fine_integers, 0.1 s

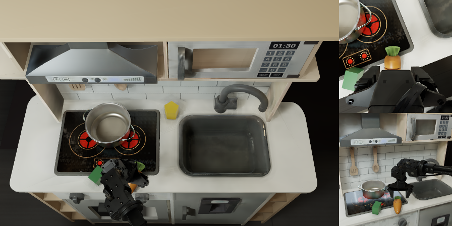R 252 94 75, 32 -13 -94, -43 -90 -2, 50. Camera 0 2 869, 46 -1 -89, -6 -100 -2
25241,9384,7523,29643,-6693,5283,5000

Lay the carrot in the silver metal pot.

25247,9715,7064,29644,-6389,5145,5000
